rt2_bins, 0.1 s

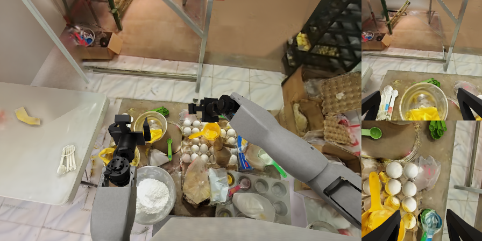R 552 -30 220, 30 38 -87, 94 2 34, 53. L 447 239 355, 94 0 -35, 0 -100 0, 89. Base. Head 0 64. Camera 161 62 952, 43 0 -90, 0 -100 0

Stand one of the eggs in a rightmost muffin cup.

0 131 135 121 118 132 142 101 128 128 128 128 128 128 2 128 128 128 128 128
